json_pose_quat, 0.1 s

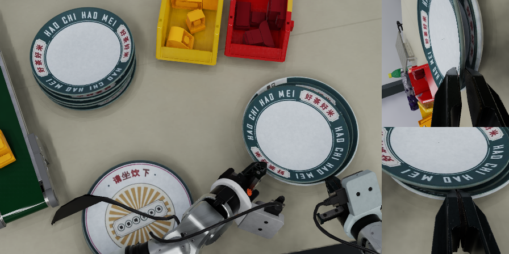R 290 -264 50, 85 25 -47, 28 -96 0, 0. L 316 -148 72, 56 -65 -51, -34 38 -86, 8. Camera 79 -9 914, 36 -3 -93, -10 -100 0
{"right": {"position": [0.290, -0.264, 0.050], "rotation": [0.072, -0.849, -0.122, -0.509], "gripper": 0.000}, "left": {"position": [0.316, -0.148, 0.072], "rotation": [0.170, -0.305, 0.814, -0.464], "gripper": 0.008}}

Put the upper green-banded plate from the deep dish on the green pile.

{"left": {"position": [0.313, -0.145, 0.063], "rotation": [0.167, -0.307, 0.821, -0.452], "gripper": 0.016}}
